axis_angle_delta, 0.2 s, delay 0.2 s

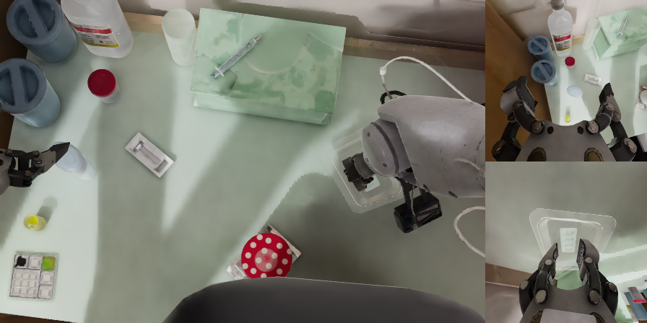R 396 -157 23, 0 0 -100, -55 83 1, 36. L 359 354 234, 79 -20 -58, -26 -96 -3, 121. Camera 189 31 1040, 19 2 -98, 12 -99 0

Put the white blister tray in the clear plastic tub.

right position: -0.1 -0.1 3.3; rotation: -0.52 0.83 -0.21 0.1; gripper: 3.6
